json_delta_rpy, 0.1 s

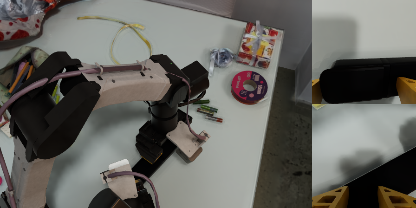R 137 19 26, 60 43 -68, 61 -79 4, 31. L 267 -41 27, -15 -8 -98, -91 39 11, 75. Camera -76 -125 841, 47 15 -87, 30 -96 0

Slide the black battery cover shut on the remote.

{"right": {"position": {"x": -0.1, "y": 0.5, "z": 0.0}, "grip": 0.32}, "left": {"position": {"x": 0.0, "y": 0.5, "z": -0.2}, "grip": 0.81}}
